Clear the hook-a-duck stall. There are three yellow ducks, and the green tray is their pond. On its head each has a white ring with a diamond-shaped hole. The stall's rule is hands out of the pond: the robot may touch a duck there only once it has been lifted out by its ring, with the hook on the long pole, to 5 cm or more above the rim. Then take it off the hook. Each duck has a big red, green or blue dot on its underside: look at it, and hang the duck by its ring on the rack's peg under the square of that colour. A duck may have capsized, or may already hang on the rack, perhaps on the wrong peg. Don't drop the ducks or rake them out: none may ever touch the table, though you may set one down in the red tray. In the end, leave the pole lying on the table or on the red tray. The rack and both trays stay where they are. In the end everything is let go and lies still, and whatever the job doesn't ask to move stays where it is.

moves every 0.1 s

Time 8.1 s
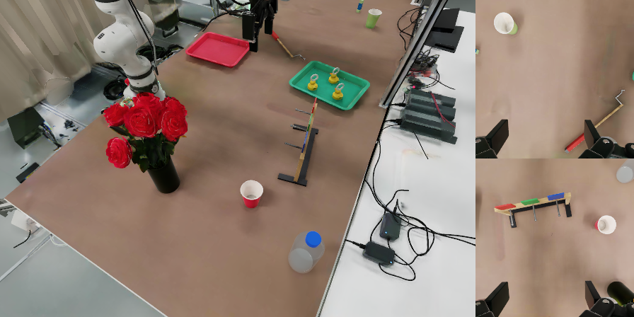C554 R519600416505600499453502412088e417553479 L642606643499600501459501409088e545553709

R507507508501502500481 L492509501500502500487
R514515517503504500481 L484517501500504500487
R527529533505507501484 L469533502500508500489
R538540545507510500493 L456544503500512500500
R546549554508512500500 L443553506500515500500
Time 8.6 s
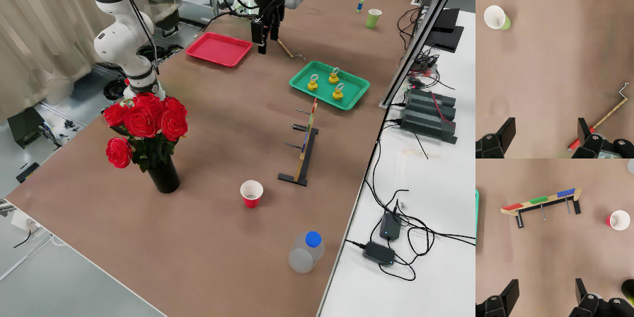C554 R527608425504600503448505415068e420554479 L636615642498600503453501412075e540552711

R549553558509513501500 L435558508500516500500
R549554559509514501500 L432561510499517500500
R549553558509514501500 L431562511499517499500
R548552558510515500500 L432562512499517499500
R548552558510515500500 L433562512499517499500
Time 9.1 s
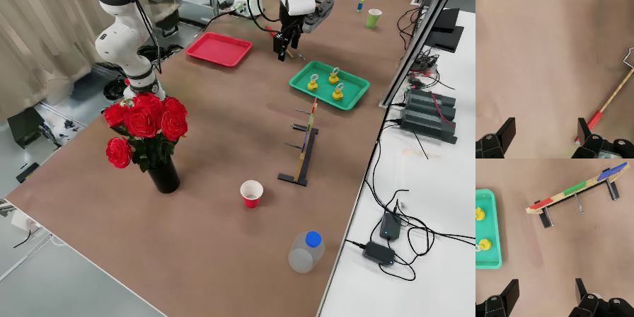C554 R545628447503599514435513425068e430558478 L613639644496600506436502423075e526550717

R548551557510515500500 L434561512498517499500
R548551557510515501500 L435561511498517499500
R549551558510515501500 L436560511498517500500
R550550558510515501500 L437559510498517500500
R553549557510515501500 L438559509498516500500
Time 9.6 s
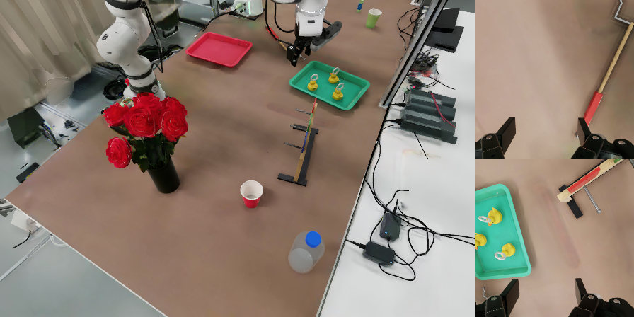C554 R562649470505597524423519439068e442565479 L590663646496600507422501438075e517550722

R554548557510515501500 L438559508498516499500
R556548557510515501500 L439558508498517499500
R556549557510515501500 L440558508498517499500
R555547554510514501500 L445553507498516500500
R553544551509513501500 L449549507498515500500
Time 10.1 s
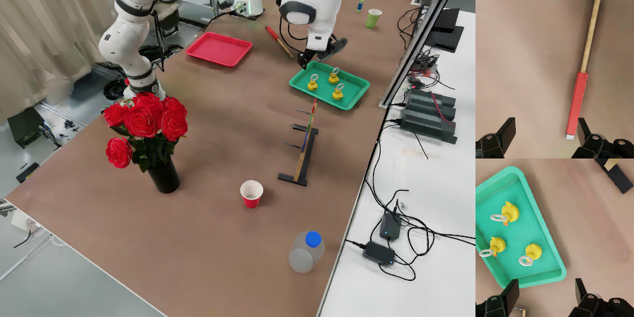C554 R579668491508594533414524455068e456577481 L568686648497600509411501455075e515550723

R547537543508512500500 L457542504499513500500
R542531537508511500500 L463537502499511501500
R534522528506509500500 L471529500499508501500
R528515522505507500500 L477523499499506501500
R520507513504505500500 L486514498498504501500
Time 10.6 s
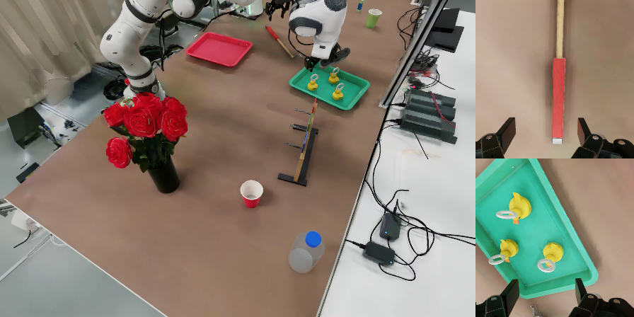C554 R590679503511592538410525465068e465589483 L557698650498600510406501465075e517550720

R514502508503504500500 L491507497498503501500
R510499504503503500500 L495502496
R507497503502502500500 L496500496
R505497504502502500500 L497500496
R503498504 L497500497
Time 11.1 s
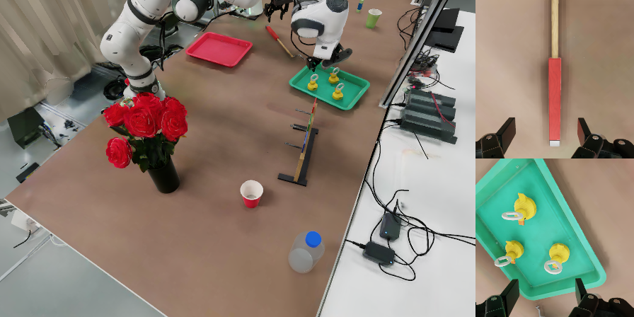C554 R593680504512591539410527467068e467592483 L556699650497600509406500466075e518550719

R502499504 L497500498
R501500503 L498500499
hold
hold
hold
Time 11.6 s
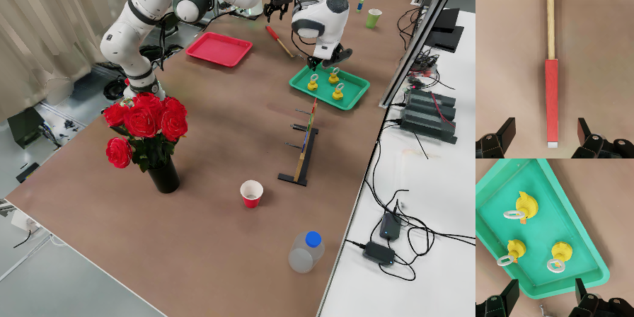C554 R593680505513591540409527468068e467592484 L555699649497600508406500467075e518550719

hold
hold
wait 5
L500512499
L499524498
L498534498
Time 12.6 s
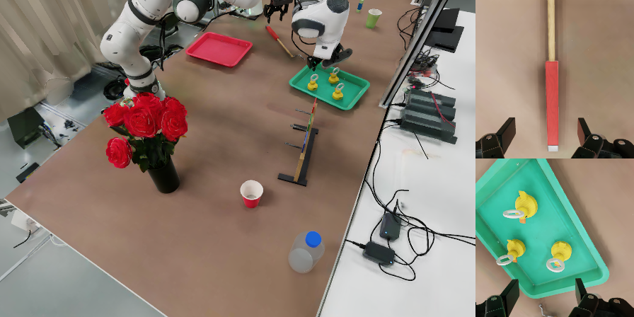C554 R593680505512591540409527468068e467593484 L555701649498600506405500468075e519550717

L497538498
L498534497
L499530497502498500500
L500525496502497500500
L500521495502497500500
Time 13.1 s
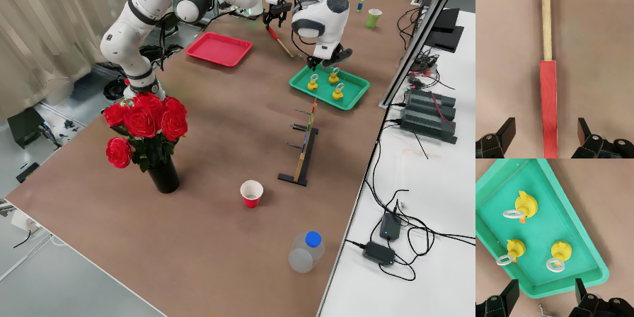C554 R593680505512591540409527468068e467593484 L554711650498600507405500468075e528551708

L500517494
L501514493
L501513492
L501513493
L501514493
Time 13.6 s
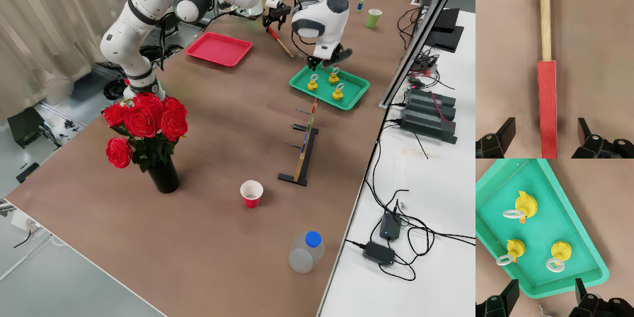C554 R593680505512591540409527468068e467593484 L554715650498600508405501468075e533552703

L501513493
L502510493
L502507493
L503505494500498501460
L504504494500498500460
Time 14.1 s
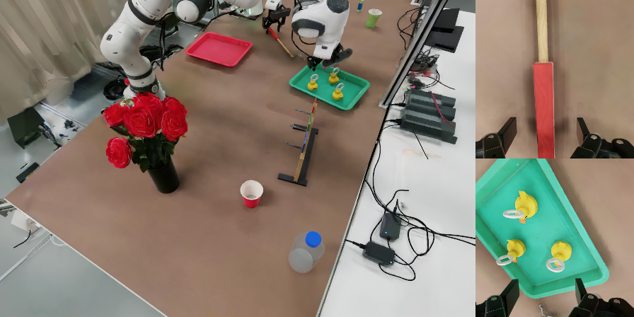C554 R593680505512591540409527468068e467593484 L554717649498600508405500468068e536553701

L504504495500498500460
L503503495500499501460
L501503497500499501460
L500502498500500501460
L499501499500500500469
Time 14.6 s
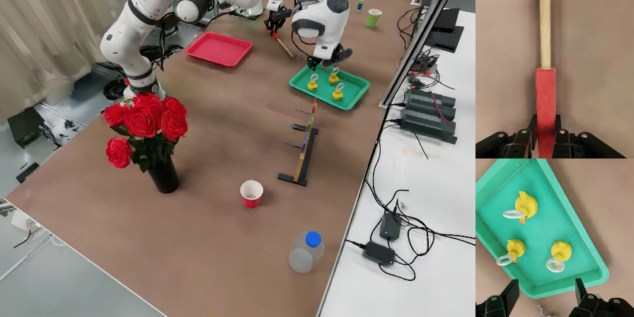C554 R593680505512591540409527468068e467592484 L555718648497600508406500466021e538553700

L499500500500501500479
L499500500500501500480
L499500500500501500480
hold
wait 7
R501501510502500500500 L500486500
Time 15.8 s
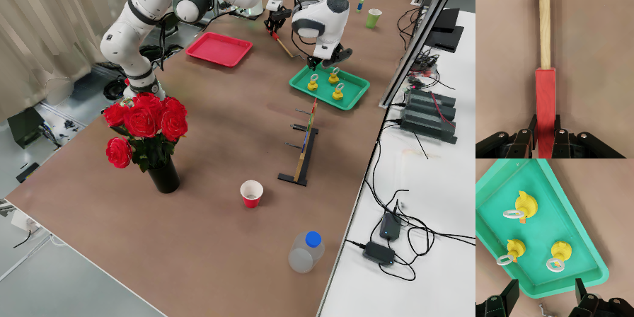C554 R593679505512591540409527468068e467592484 L554718648497600508406500467021e537553700

R503501520503500499500 L500473500
R507501538506500498500 L501449500500500501490
R511502554508500497500 L505426501
R514504561509501496500 L509417492497500508490
R518506561509502496500 L511415482493500515490
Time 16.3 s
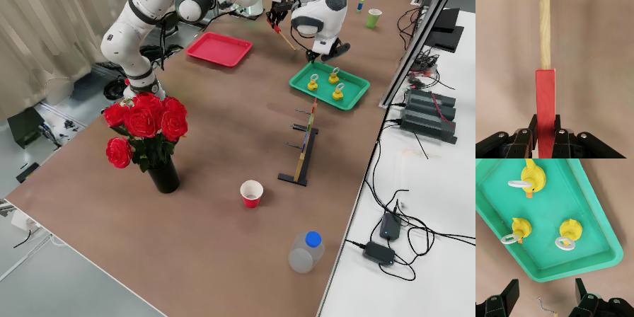C554 R593678519512588547410530468068e467593486 L556703646492599508407495465021e526550710

R518507554509502496500 L513430474490500525490
R519507546508503496500 L514447468488500532490
R519505535507503496500 L515462464488500536490
R519504527506503496500 L517471460488500538490
R518503517504503497500 L522476457488500539490
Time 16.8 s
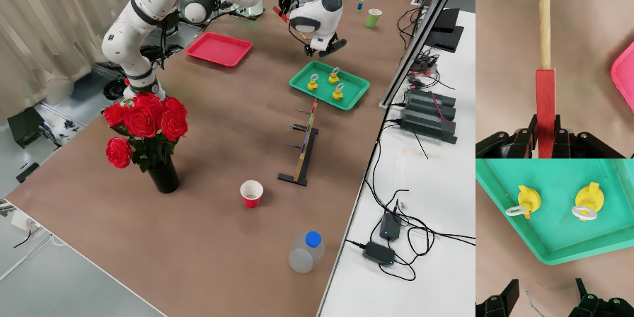C554 R595679534514584553411534470068e469595490 L564685637458591494416459466021e531551713

R516502510503503497500 L526478455488499539490
R515502506502503497500 L530478454488499539490
R515502505502503498500 L532478453487499539490
R514502505502503498500 L534478453487500539490
R514503505502503498500 L537477454486500539490
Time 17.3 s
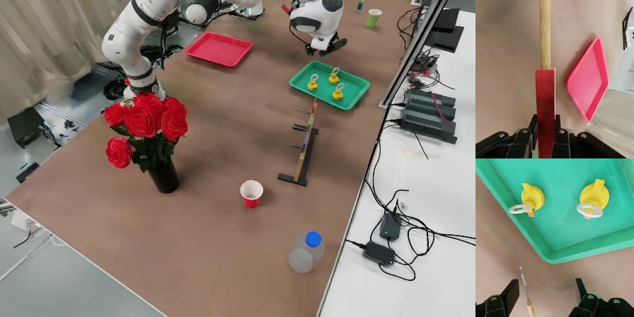C554 R596679535515583553411535471068e469596490 L574678624423562482444422471021e557560698

R511504505502503498500 L539484455486500538490
R508503504 L541491455486500537490
R504502502 L533509462489501528490
R502499501 L524524468491501519490
R500498500 L513525475493502511490
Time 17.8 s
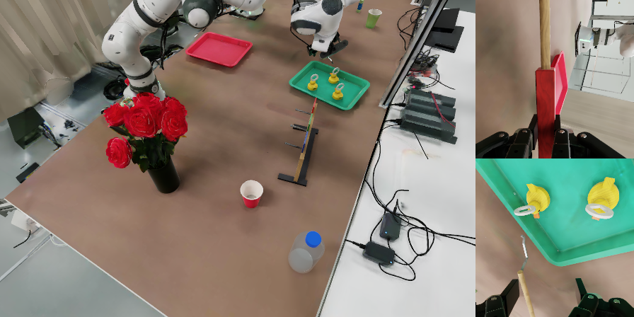C554 R599680536517582554411537474068e471599490 L586684614408531475474406479021e581582687

R499498500 L506517479495502507490
L503502485495502504490
R498500500 L502490489496502503490
R498500500 L501484492496501502490
R498500499 L500482494496501502490
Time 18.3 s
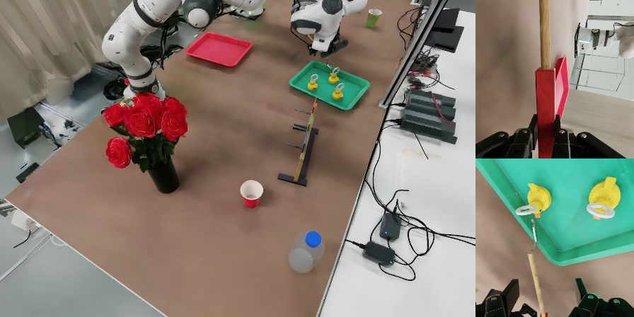C554 R599680536518582555411537474068e471599490 L588690610407528475476405481021e586590684

R498500499 L499483495497501502490
R498500499 L498484496497501503490
R498500499 L498487496498501502490
R498500499 L498491497
R498500499 L499496498
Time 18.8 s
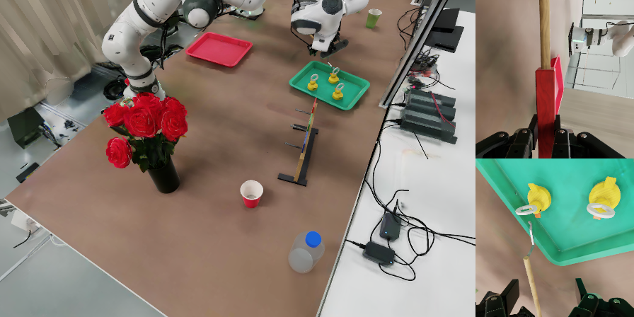C554 R599680536518582555411537474068e471599490 L588686609406525475479404483021e586590684

R498500499 L498499499
R498500499
R498500499
R498500499
R498500499
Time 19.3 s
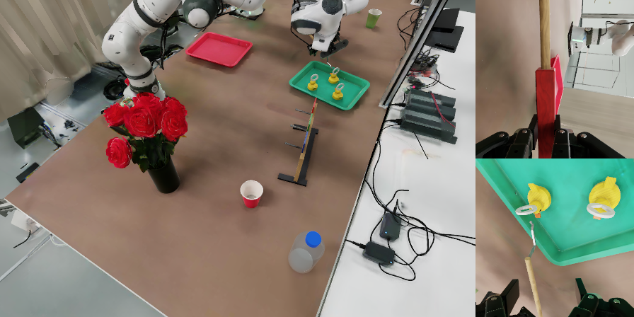C554 R599680536518582555411537474068e471599490 L587686609406525476478404483021e586590684

R498500499
R498500499
R498499499
R498499499
hold
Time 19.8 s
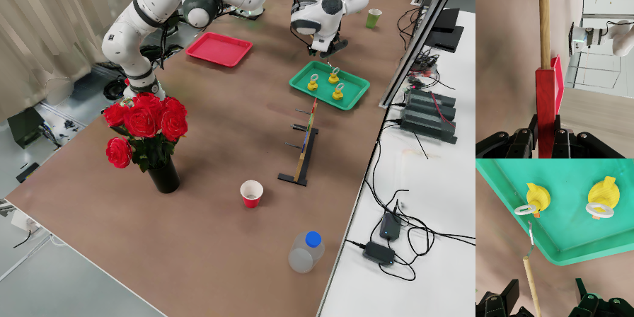C554 R599680536517582555411536473068e470599490 L588686609406526476478404483021e586590684

hold
hold
hold
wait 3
L501499497
L503498493
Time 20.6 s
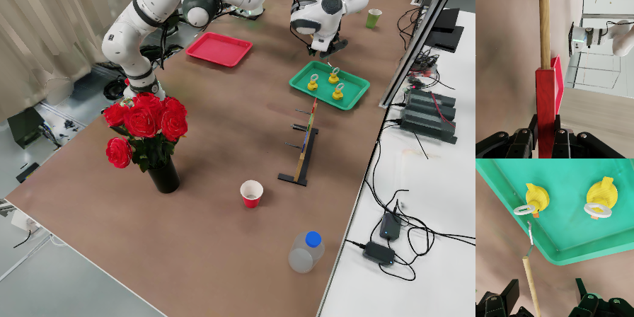C554 R599680536517582554411536473068e470598490 L587686609406525476478404483021e586590684

L504497489
L506497486
L507498484
L508499484
L508501486
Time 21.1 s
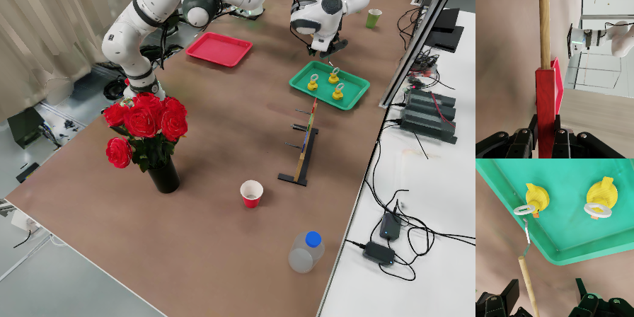C554 R599680536517582554411536473068e470598490 L588685606407526475477404485021e585590683

L508502486
L508503486
L508503487
L508504486
L508504485502500502490
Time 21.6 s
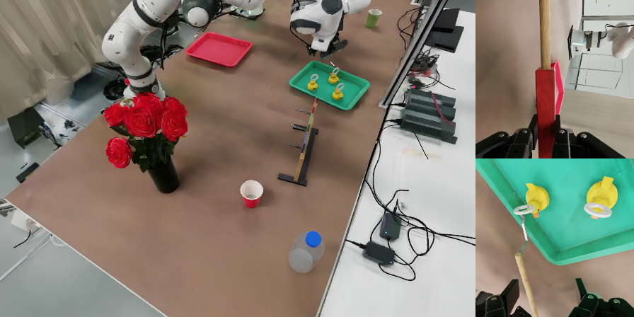C554 R599680536517582554411536474068e470598490 L589684604407527475476404485021e585591682

L508504486502500502490
L507504488502500502490
L506504491502500502490
L505503492502500503490
L505503493502500503490
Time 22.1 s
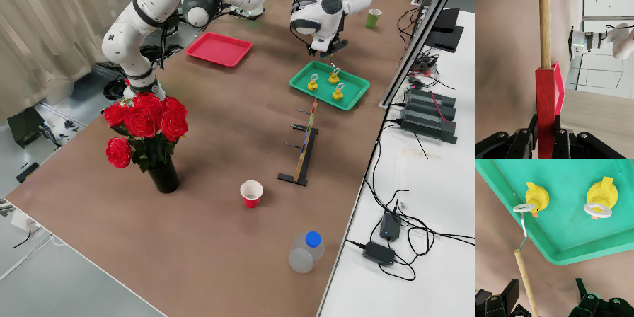C554 R599680536517582554411536474068e470598490 L589685602407527475476404485021e586592681

L505502493502500503490
L505502493
L506501495
L505499498
L504498500
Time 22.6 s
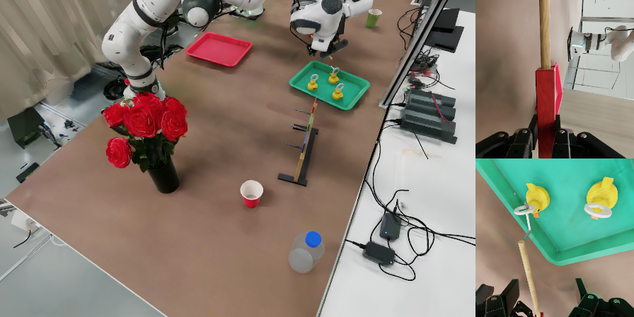C554 R599680536517582554411536473068e470598490 L590686600406525476479404483021e587596680

L503498502
L501498502
L499499502
L497500501
L497500501
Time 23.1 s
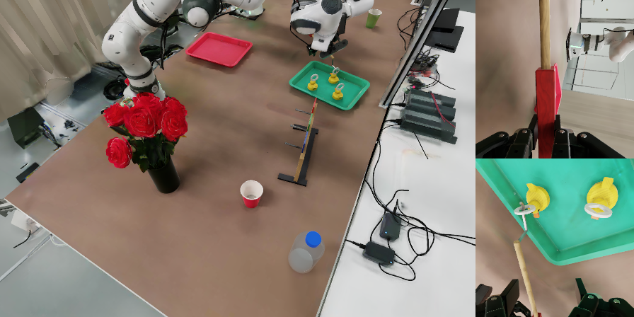C554 R599680536517582554411536473068e470598490 L591685600406525475479404484021e588596681

L498501502
L498501502
L499501502
L499501502
L499501502
L499501502
hold
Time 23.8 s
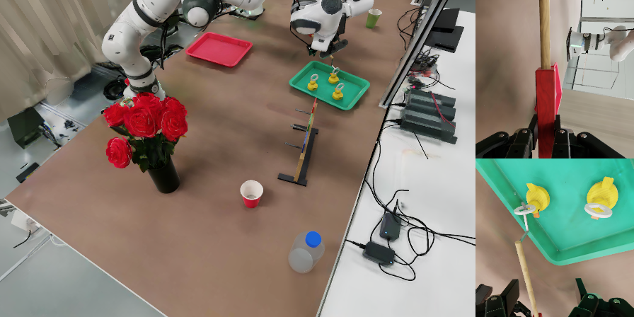C554 R599680536517582554411536473068e470598490 L591685600406525476479404484021e588596681

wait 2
L499494500
L500488500
L500482499
L500478499500499501490
R495493491495500502500 L499475500
R489487483489501504500 L498474500498499502490
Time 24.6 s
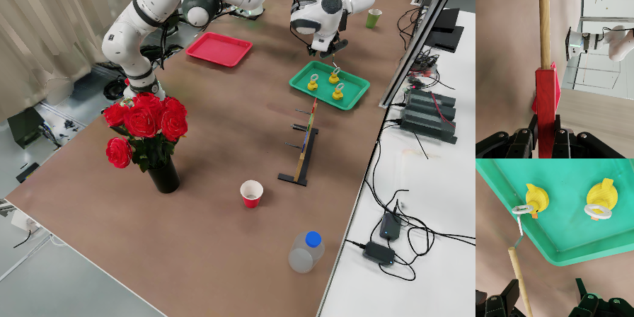C554 R599680536517582554411536473068e470598490 L591681600406526476478404483021e587594682

R477474468480501507500 L498468501497499501490
R466464456473501511500 L498462501496499501490
R458458449469502513500 L498453502495499501490
R454457446467503514500 L497446502494498501490
R456464450470504513500 L488448499493498500490
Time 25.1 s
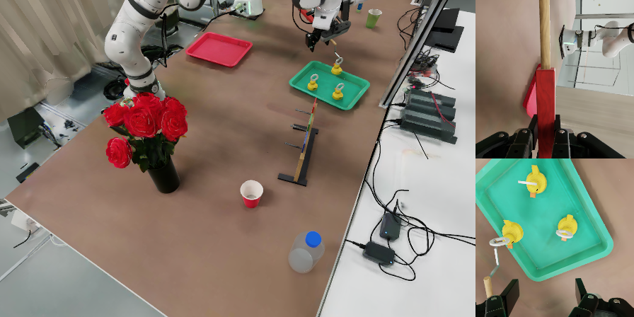C554 R590666521509596525408518465068e465588495 L591668601406526477476404487021e583586684

R460471454473504512500 L479452495493498500490
R468481463478503509500 L462469488493498500490
R474488469482503508500 L450484482492498500490
R481495479488502506500 L442500477492498499490
R486499486492502505500 L439510475491498498490
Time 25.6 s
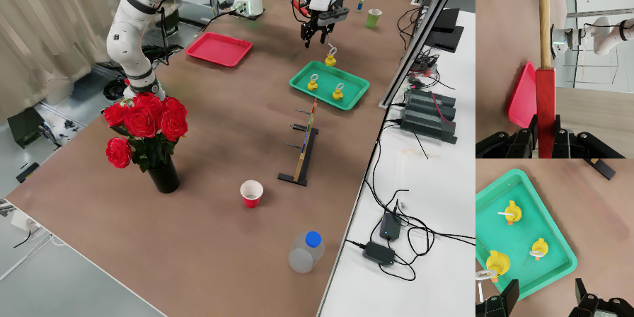C554 R582658511502600505407504464068e461583498 L577659597406525476476403492021e576577687

R490501490494501503500 L441512474491498498490
R492502492495501503500 L445511475491497498490
R492501493495501503500 L452509477492497497490
R492501494496501503500 L458507479492497497490
R494501496497501502500 L465505481493497497490
